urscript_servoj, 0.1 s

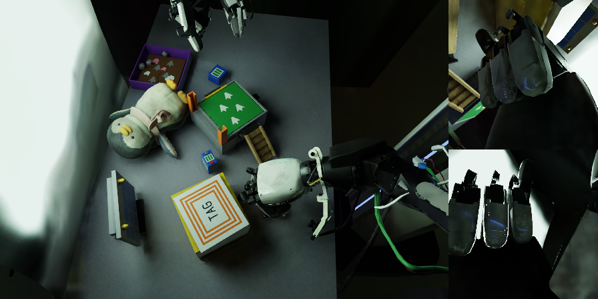R joints -15 -62 86 -65 34 59, 483 -77 270, -39 91 11, -92 -40 3, 67, tips 39 118 71, 43 26 78, 24 75 5, 38 73 -10, 51 70 -25. L joints 50 -60 36 -77 -66 126, 350 176 44, 3 -39 -92, 100 6 1, 63, tips 32 -113 78, 34 -25 81, 22 -73 12, 37 -72 -1, 51 -71 -14. Camera 461 380 678, 1 -46 -89, -100 -2 0
servoj([-0.2532, -1.0742, 1.4980, -1.1320, 0.5992, 1.0338]) # right
rq_move(81) # right
set_thumb([0.039, 0.118, 0.071]) # right
set_index([0.043, 0.026, 0.078]) # right
set_middle([0.024, 0.075, 0.005]) # right
set_ring([0.038, 0.073, -0.010]) # right
set_little([0.051, 0.070, -0.025]) # right
servoj([0.8796, -1.0499, 0.6244, -1.3390, -1.1568, 2.1942]) # left
rq_move(88) # left
set_thumb([0.032, -0.113, 0.078]) # left
set_index([0.034, -0.025, 0.081]) # left
set_middle([0.022, -0.073, 0.012]) # left
set_ring([0.037, -0.072, -0.001]) # left
set_little([0.051, -0.071, -0.014]) # left

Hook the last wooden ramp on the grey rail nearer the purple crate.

rq_move(65) # right
set_thumb([0.039, 0.117, 0.071]) # right
servoj([0.9441, -1.0730, 0.6652, -1.2910, -1.1524, 2.1379]) # left
rq_move(72) # left
set_index([0.035, -0.025, 0.081]) # left
